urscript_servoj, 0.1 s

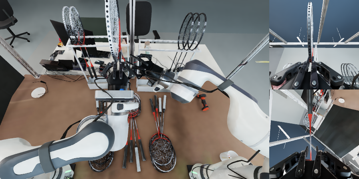R joints 25 -8 19 -105 138 149 14, 465 22 727, 38 89 25, -73 46 -51, 35. L joints -39 -14 -29 -114 123 103 -115, 377 64 819, 82 0 57, -1 -100 1, 10. Camera 6 8 1116, 58 -2 -81, 1 -100 3
servoj([0.4348, -0.1404, 0.3353, -1.8331, 2.4031, 2.5961, 0.2501]) # right
rq_move(155) # right
servoj([-0.6726, -0.2462, -0.5140, -1.9910, 2.1510, 1.8011, -2.0036]) # left
rq_move(225) # left

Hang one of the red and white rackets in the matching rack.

servoj([0.4060, -0.2835, 0.2362, -2.0927, 2.1045, 2.4192, 0.3966]) # right
rq_move(157) # right
servoj([-0.6342, -0.2626, -0.4290, -1.8448, 2.1455, 1.9717, -1.9128]) # left
rq_move(254) # left
